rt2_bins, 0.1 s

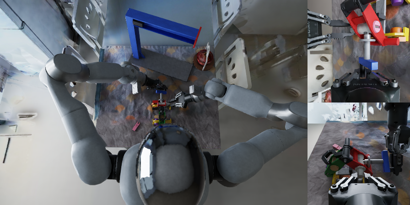R 346 -45 111, -2 69 -72, 100 2 -1, 17. L 447 -25 93, 2 -70 -71, -2 71 -70, 13. Camera -8 28 1217, 31 1 -95, 2 -100 -1

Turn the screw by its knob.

0 128 128 128 128 128 128 255 127 129 132 128 128 128 255
